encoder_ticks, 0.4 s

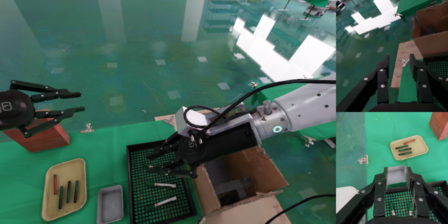R joints 90 -35 -43 76 -60 -89 30, 365 -72 415, 6 82 -57, 99 -12 -7, 30. L joints -82 39 28 -69 61 76 2, 514 93 499, 42 -84 -34, -85 -23 -48, 33. Camera 221 -57 778, 63 -18 -75, -19 -98 7
3074,1649,1555,2914,1361,1031,2385,30,1117,2488,2370,1267,2747,2908,2068,33

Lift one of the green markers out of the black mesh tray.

3166,1589,1444,2920,1282,1018,2451,30,1077,2484,2399,1231,2805,2933,2103,32
